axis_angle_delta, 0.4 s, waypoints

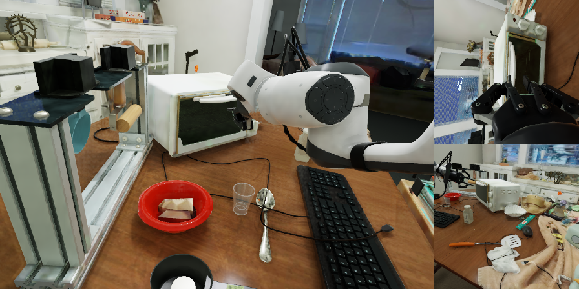R 637 -46 190, 62 -72 -31, -29 15 -94, 36. Camera 461 560 374, 28 -85 -45, -93 -36 10

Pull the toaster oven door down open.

position: 0.0 -0.9 0.4; rotation: -0.38 0.01 -0.93 3.0; gripper: 3.6
